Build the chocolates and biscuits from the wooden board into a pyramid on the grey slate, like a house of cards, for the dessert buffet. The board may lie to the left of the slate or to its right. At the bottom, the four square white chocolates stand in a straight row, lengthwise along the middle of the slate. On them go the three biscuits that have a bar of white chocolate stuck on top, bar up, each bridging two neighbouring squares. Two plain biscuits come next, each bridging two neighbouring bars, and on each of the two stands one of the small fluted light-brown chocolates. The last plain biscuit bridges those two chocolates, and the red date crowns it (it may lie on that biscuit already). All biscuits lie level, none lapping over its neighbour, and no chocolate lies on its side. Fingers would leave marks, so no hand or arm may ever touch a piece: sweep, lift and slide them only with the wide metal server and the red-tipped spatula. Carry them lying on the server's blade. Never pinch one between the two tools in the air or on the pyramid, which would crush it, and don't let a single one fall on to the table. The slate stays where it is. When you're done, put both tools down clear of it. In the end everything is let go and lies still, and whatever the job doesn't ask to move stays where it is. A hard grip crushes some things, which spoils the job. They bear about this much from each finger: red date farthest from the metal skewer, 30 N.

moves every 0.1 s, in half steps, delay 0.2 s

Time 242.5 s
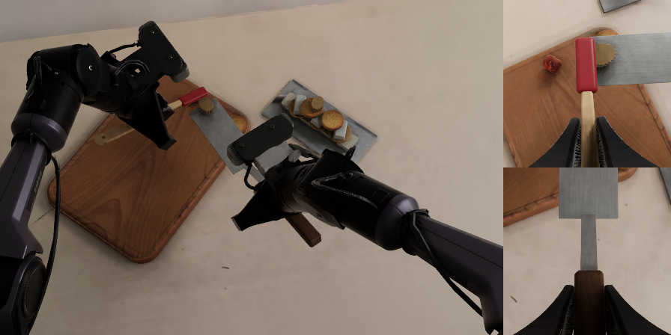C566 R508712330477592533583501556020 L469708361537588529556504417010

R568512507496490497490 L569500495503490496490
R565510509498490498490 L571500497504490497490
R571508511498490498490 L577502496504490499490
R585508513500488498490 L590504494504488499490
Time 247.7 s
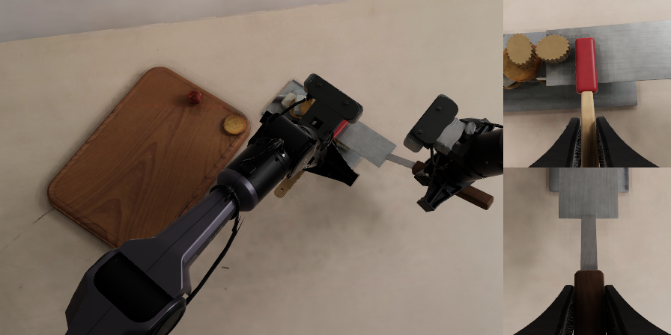C566 R565723342471593523564501577020 L526727354531586541577503436010

R501494504 L498500502
R502488502504500501490
R504490499
R507492495504502501490
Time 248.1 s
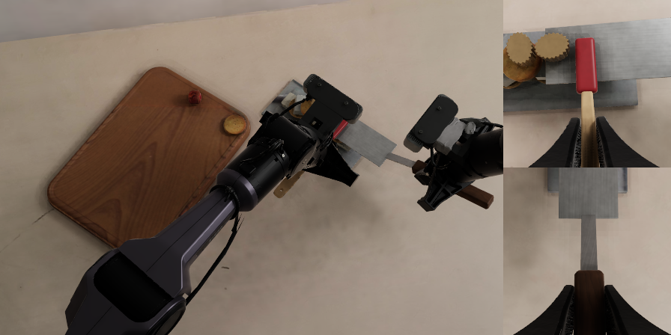C566 R566723342471593524564500577020 L526727354531586541577503436010

R507492491
R508492489502504500490
R510492489
R510492489502504498490
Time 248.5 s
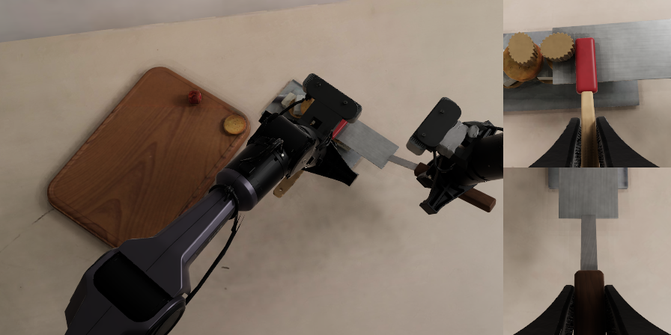C566 R566723341471593524564500577020 L526727354531586541577503436010

R510492487502504498490
R510494487502504500490
R512494487504504501490
R512494487504504501490
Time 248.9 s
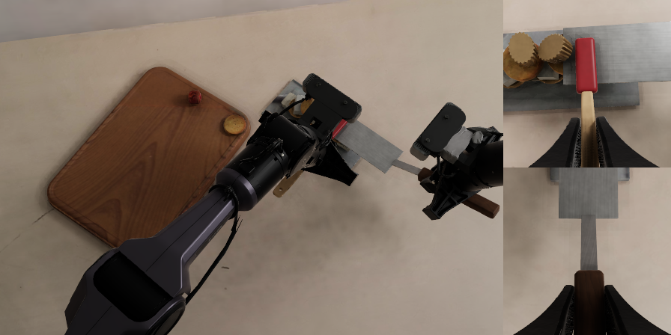C566 R568723339472593524566500575020 L526727354531586541577503436010

R507492491
R505492493502504498490 L503498496
R504490497 L507490495
R502488498 L509484491
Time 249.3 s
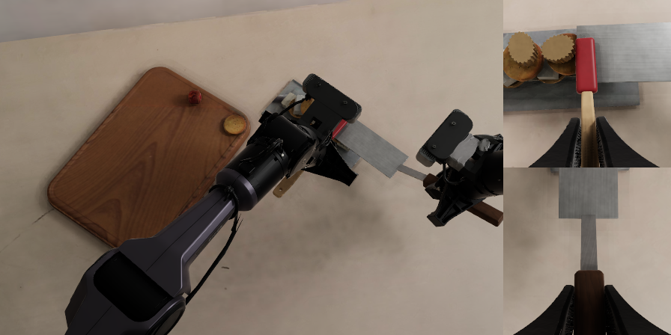C566 R569723336472592525567500574020 L526727354531586541577503436010

R502490498 L509482491
R503490496 L507480493
R503490496 L509478493
R504490497 L509474493
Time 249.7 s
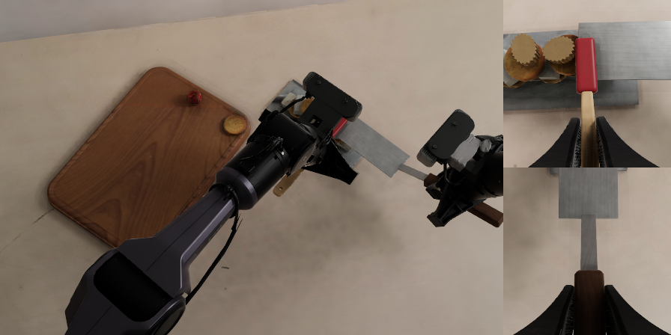C566 R569722336472592526568500573020 L526726354530586541577503436010

R505490495 L509472493
R503490494 L509476493
R503492494 L509480493
R503494496 L511484493
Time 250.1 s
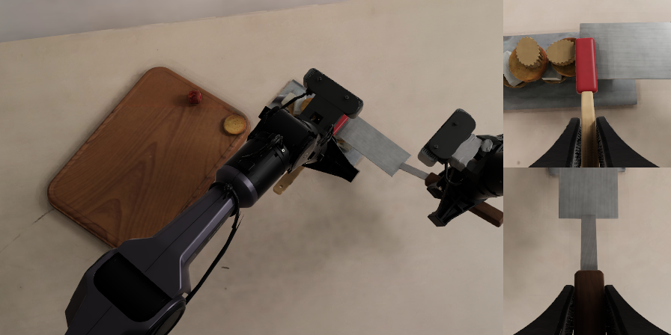C566 R569721337472592527568499573020 L526724354530586541577503436010

R503494496 L511486493
R503494496 L509486493
R503496496 L509488493
R500496498 L507488495
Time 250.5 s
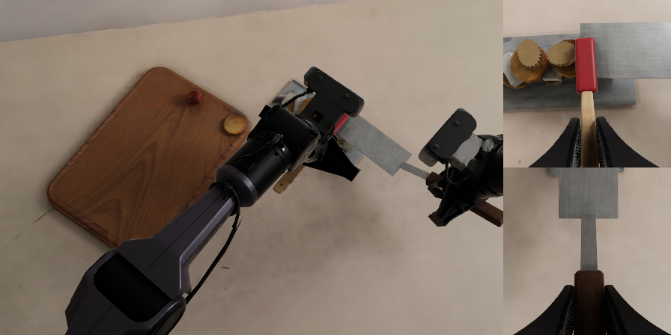C566 R570721336473592527568498573020 L526723354530586541577503436010

L504492497
L502494498
L500498500
hold
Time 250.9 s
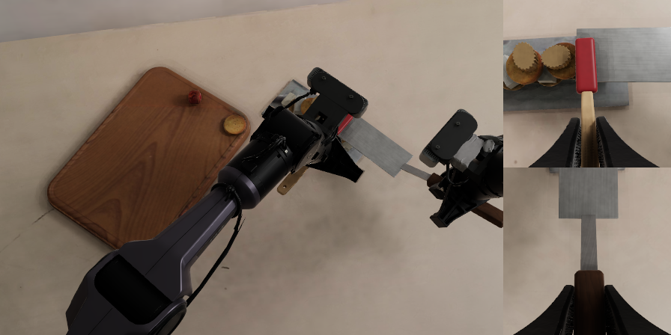C566 R570721336473592527568499573020 L527722353531586541577503436010

hold
R500494500504500501490 L498492500
R500488500 L498482500502502498490
R496478499508500499490 L494466501
R492472497510502499490 L492454503504502497490
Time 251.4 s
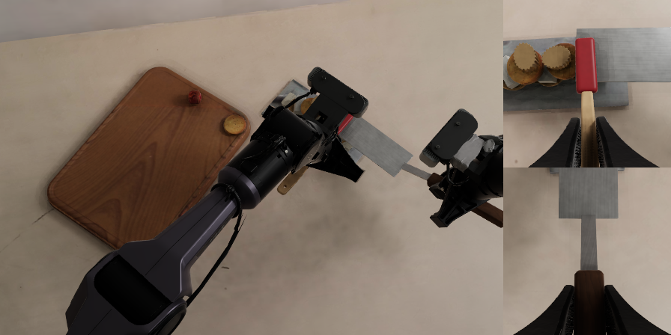C566 R570720336473592528568498573020 L527721353531586541577503436010

R472468498508502499490 L470454510504504499490
R452470496502504500490 L449454519504506501490
R434480497496506499490 L428472527499510504490
R425484502494508499490 L413490535495510507490
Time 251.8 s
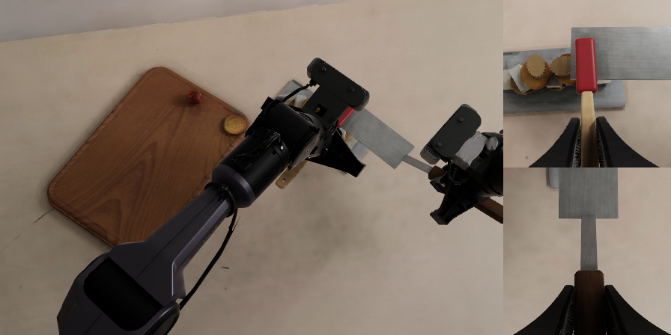C566 R567714336474591533569494572020 L525712353533584543575504434010

R435488503496508499490 L424502528495508507490
R433490505496510499490 L424506524493510507490
R429494505496510499490 L422504526495510505490
R432496507496510499490 L433504521496510503490
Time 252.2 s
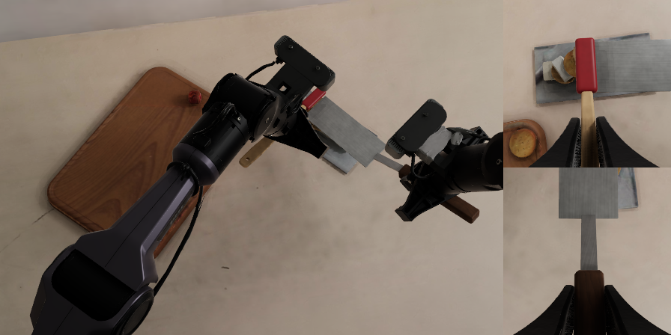C566 R555712335475592531572496570020 L512710359532586541572506431010

R429500505496512501490 L426504524496510503490
R423500504496512501490 L422504528496512503490
R431502505498512502490 L428504525496512503490
R425502504500512502490 L426502526498510502490
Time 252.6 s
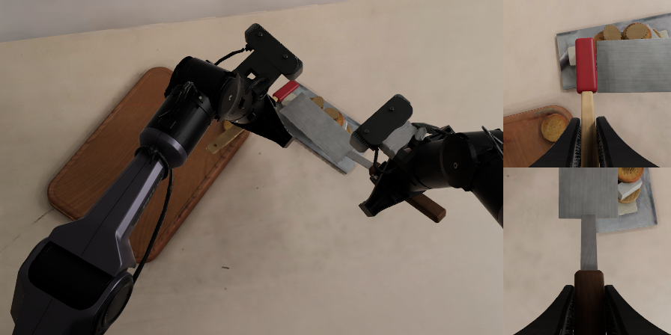C566 R543710336477593530576498566020 L501710363532587537568507427010

R419504503500514502490 L426502528500510500490
R425504504500514502490 L432504525500510498490
R421504506502514502490 L428504527500512498490
R417506503503514504490 L426506526500512498490
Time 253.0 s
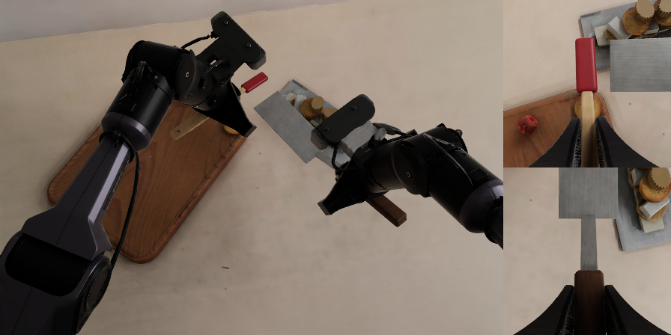C566 R531711335479593530580499560020 L489709368533587536564507423010

R421506504503514504490 L430508525500512498490
R417508503503516506490 L430510527500512498490
R413510504505516507490 L430516527500512498490
R413510503505516507490 L432518525500512498490
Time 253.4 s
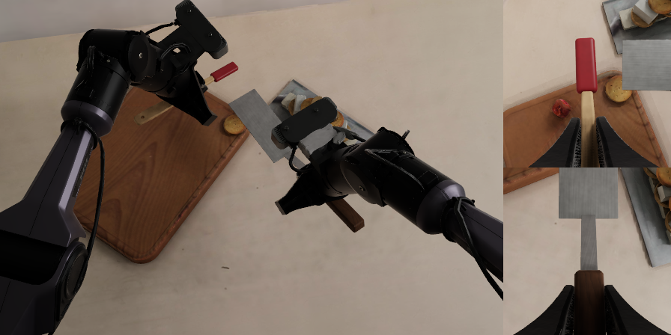C566 R520711335480593531584500554020 L478708371535587535560508420010

R415522503503516506490 L434534526501510496490
R415534503503516506490 L436550526499510496490
R419542501501514504490 L440558524497510496490
R437534502501510504490 L455550518496508497490
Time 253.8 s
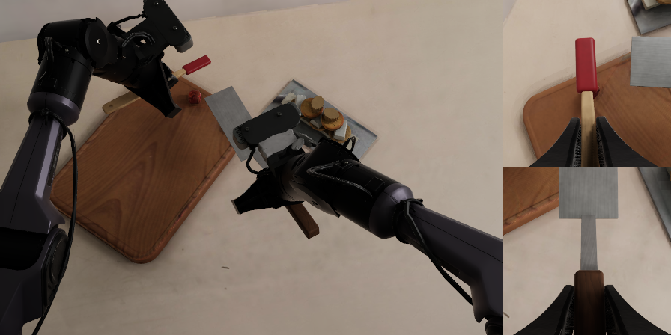C566 R505714334482592535590502544020 L466711376538586534555509417010

R455532504502506502490 L470552510494506497490
R467532504500502500490 L483550508494504497490
R473532504 L489552507492504497490
R477530503500500498490 L491548505492504497490
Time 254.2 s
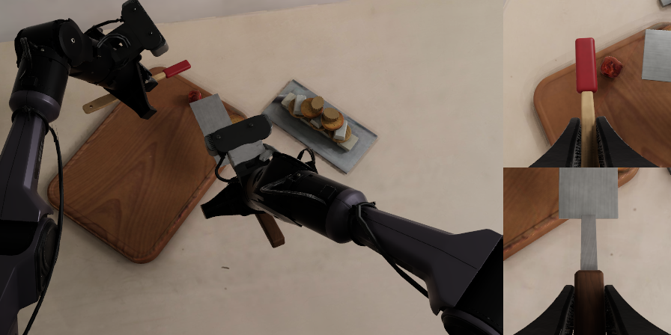C566 R498720334483592535592502539020 L459718379539586532553508416010

R479526503 L492542501494504497490
R479520503 L490534501494502497490
R484518502 L494528501
R486518502 L500528500
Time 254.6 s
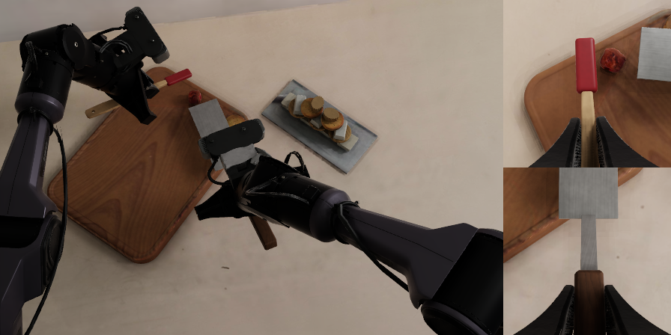C566 R497724334486593534593501537020 L459724379540587529551506414010

R486518502 L504528499
R488520500 L506528499
R490522499 L506528499
R492518499 L504524499
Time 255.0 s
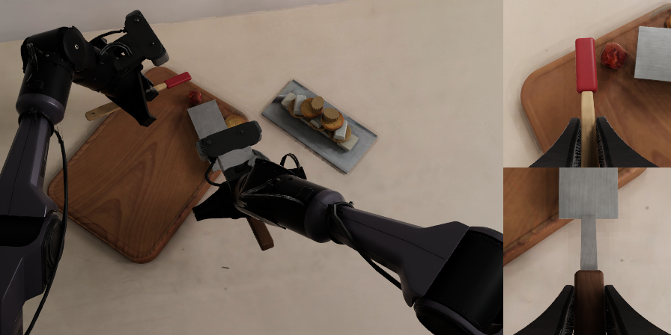C566 R496726335486593535593501537020 L459726379540587528551505414010

R494514497 L502518500
R495512495 L504512501
R495512495 L504510501
R494512497 L504510501
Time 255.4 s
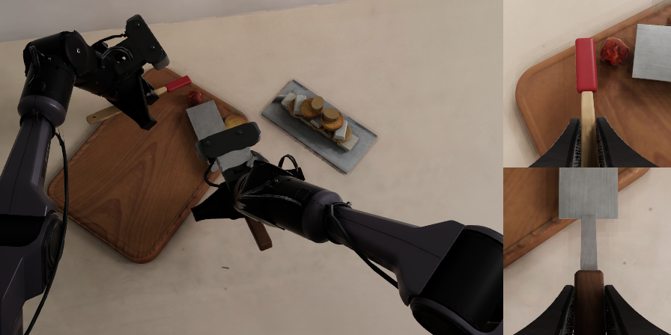C566 R495727335485592535593501537020 L459728379539587528551504414010

R494510497 L504510501
R496508497 L502510500
R498506498 L500510500
L500508500
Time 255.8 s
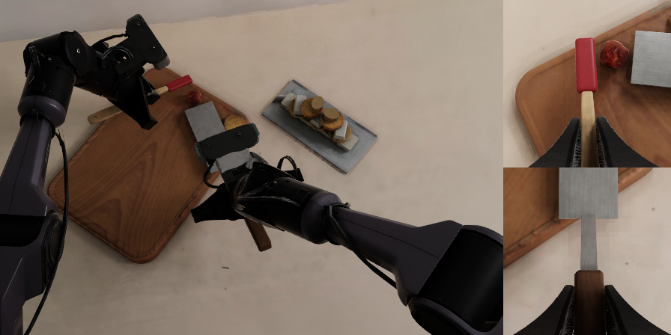C566 R495728335485592535593501538020 L459728379541587528551504414010

L498506500
hold
hold
hold
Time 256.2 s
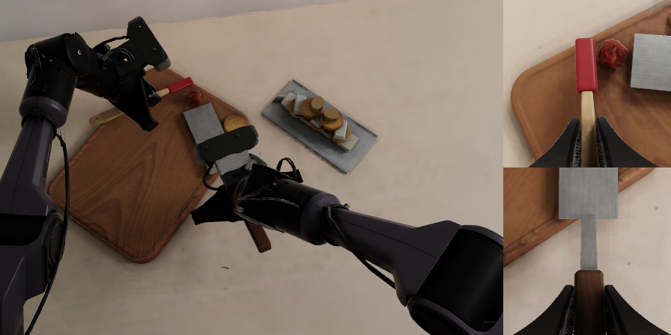C566 R495729335485592535592501538020 L459729379541587528551503414010

R498500500 L498502500
R498502500 L498506500
R496504501 L498512500
R496506503 L498518500
R496508503 L498522500
R494508503 L498524500
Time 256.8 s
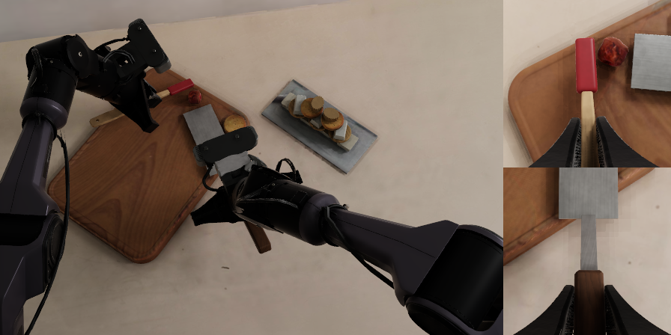C566 R495730335485593535592500538020 L459731379541587528551503414010

R494506503 L498520500
R496504501 L498518500
L498510500
L498506500
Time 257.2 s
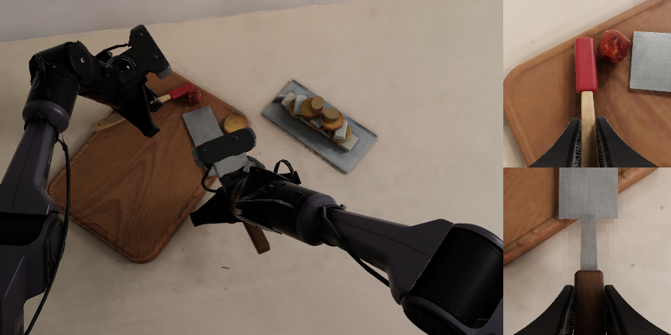C566 R494731335485592535592501539020 L459734379541587528551504414010

hold
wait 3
L500494500502500498490
L502486500
L505486495
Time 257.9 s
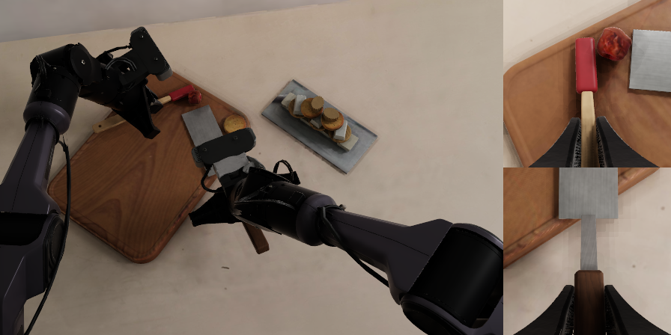C566 R494731335485592535592501538020 L459735379541587528551503414010

L505486491
L508486487
L508486487
L508488487504502501490
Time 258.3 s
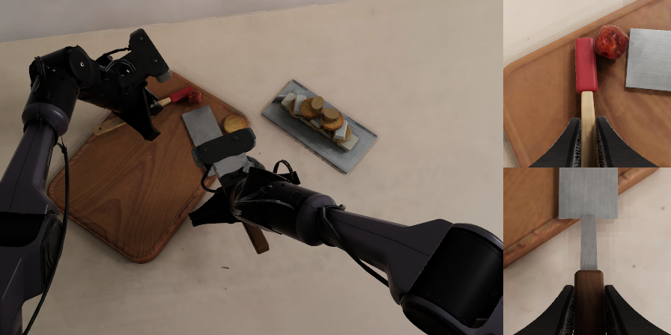C566 R494731335485592535592501538020 L459735377541587528551503414010

L510488487
L514488486
L516486486502504500490
L516488484502506500490
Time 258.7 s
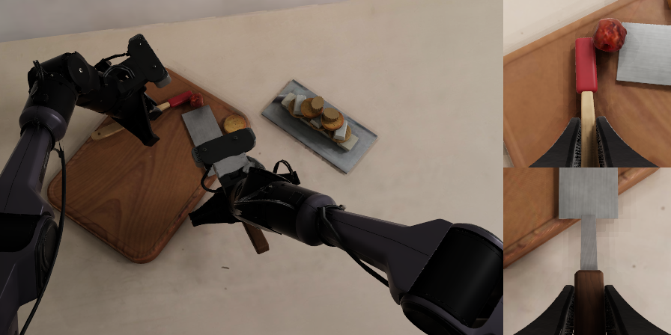C566 R494731335485592535592501538020 L459735375541587529552504415010

L518488484502506500490
L516488484
L518488484
L516488488
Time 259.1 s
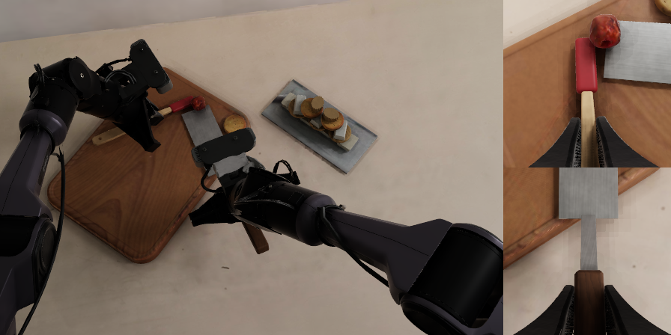C566 R494731335485592535592501538020 L460735373542587528551503414010

L515488492
L510486501
R502498500 L505486507
R502492500 L505478511
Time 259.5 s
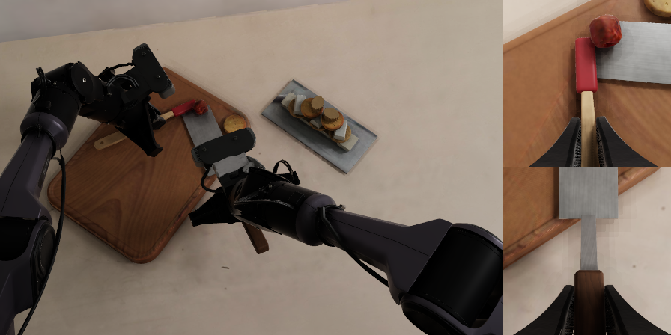C566 R494731335485592535592501538020 L461735371542587528550504414010

R500488500 L503474510
R500484500 L501472506
R500480500 L500472500
R500482500 L500482498
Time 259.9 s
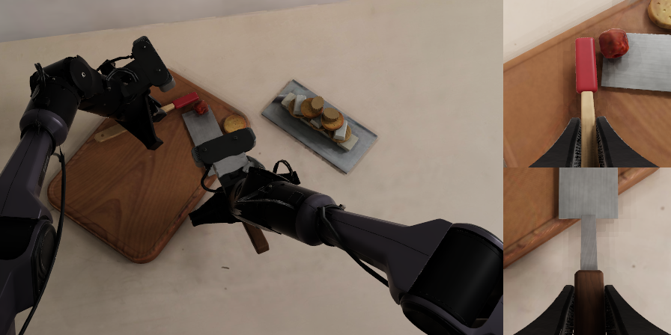C566 R494731335485592535592500538020 L462732374542586530550506413010

R498482500 L501488496
R498484500 L500492498
R498484500 L500492498
R498484500 L500492498
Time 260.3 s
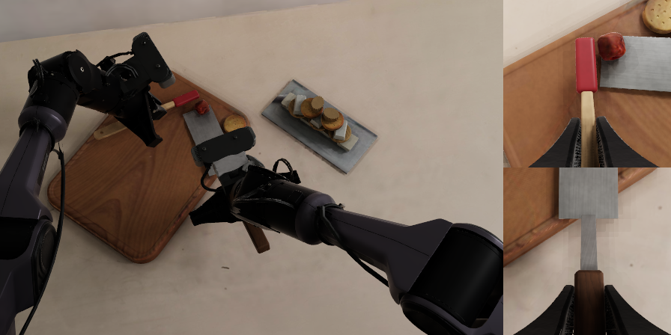C566 R494730335486593535592500538020 L462730373543586528549504413010

R498484500 L500492498
R498486500 L500492500
R498488502 L500492500
R498494502 L500494500
hold
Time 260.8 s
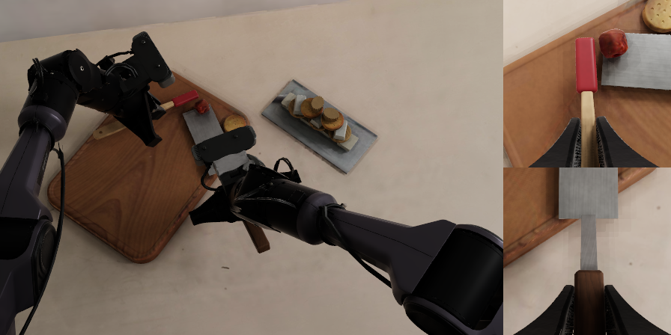C566 R494729335485593535592500538020 L461730373542586528549504413010

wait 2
R498494500 L500482500
R500488500 L500468500
R504478501 L502446498
R506472499500498500490 L505428495500498500490
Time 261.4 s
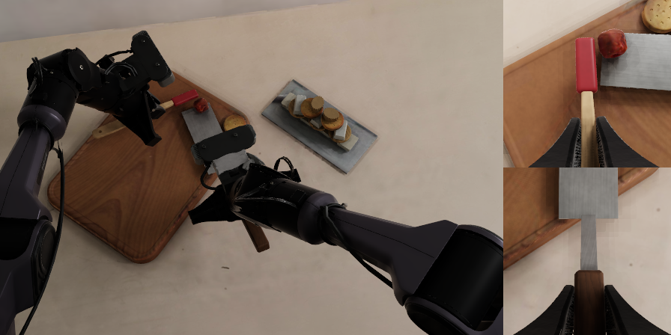C566 R494728335485592535592501538020 L461728374542586528549505413010

R520476499498492500490 L516432486500494500490
R534480501498488498490 L527444477500490500490
R562492502498478498490 L551470464500484500490
R582504503499472496490 L567494454498478498490
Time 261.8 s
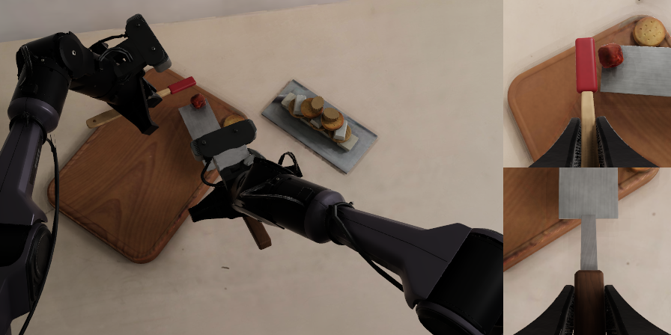C566 R495723335483592534591501542020 L462716372541586530552505415010

R588510504500466498490 L575508453498474498490
R586510507500466498490 L577510454500472498490
R568506507502470500490 L563506464500476500490
R565504511502470500490 L563504466502476498490
